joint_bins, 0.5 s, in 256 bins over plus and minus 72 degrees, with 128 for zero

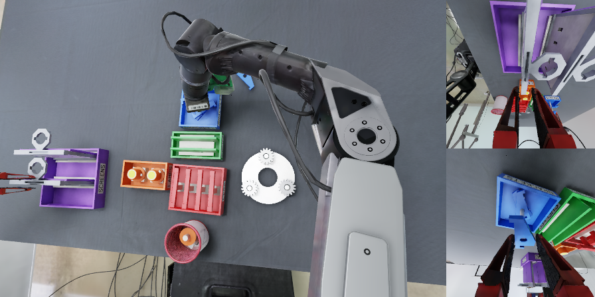R joints 29 167 -103 1 -69 138, 497 -16 101, -7 34 -94, -98 -21 0, 32. L joints -35 97 -47 -3 72 -139, 289 354 184, 2 -27 -96, 100 0 2, 18. Camera 297 -210 676, 13 19 -97, 1 -98 -19

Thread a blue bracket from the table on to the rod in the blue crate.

128 128 128 128 128 128 78 128 128 128 128 128 128 55
